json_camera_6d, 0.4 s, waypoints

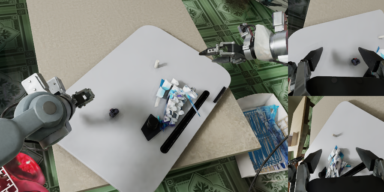R 199 -121 1007, -78 8 62, 63 17 76, 84. L -189 21 919, 4 -6 100, 84 -53 -7, 84. Camera 873, 16 -56 -81
{"right": {"position": [0.199, -0.121, 1.007], "rotation": [0.044, -0.983, 0.179, 0.629, 0.167, 0.760], "gripper": 0.084}, "left": {"position": [-0.189, 0.021, 0.919], "rotation": [-0.536, -0.843, -0.029, 0.843, -0.534, -0.069], "gripper": 0.084}}

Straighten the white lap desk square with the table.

{"right": {"position": [0.241, -0.173, 1.127], "rotation": [0.064, -0.995, 0.077, 0.618, 0.100, 0.780], "gripper": 0.083}, "left": {"position": [-0.212, 0.089, 0.866], "rotation": [-0.628, -0.776, -0.053, 0.776, -0.630, 0.031], "gripper": 0.083}}
